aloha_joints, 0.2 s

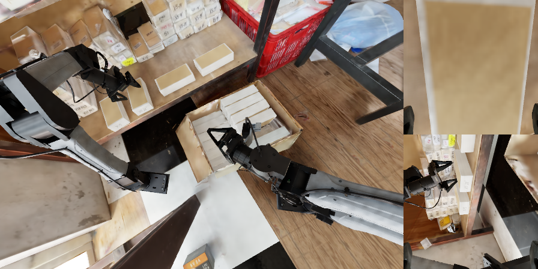R joints 67 76 22 37 9 93, 173 16 141, 52 81 -29, -16 -24 -96, 98. L joints 24 117 93 -57 16 -10, 406 451 74, 24 -19 -95, 50 -81 29, 98. Camera 54 -10 567, 29 17 -94, 10 -98 -15
[0.421, 2.048, 1.620, -0.994, 0.278, -0.171, 1.00, 1.170, 1.328, 0.378, 0.653, 0.159, 1.620, 0.99]

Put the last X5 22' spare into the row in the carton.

[0.408, 2.058, 1.589, -0.934, 0.273, -0.183, 1.00, 1.169, 1.328, 0.379, 0.643, 0.154, 1.620, 1.00]
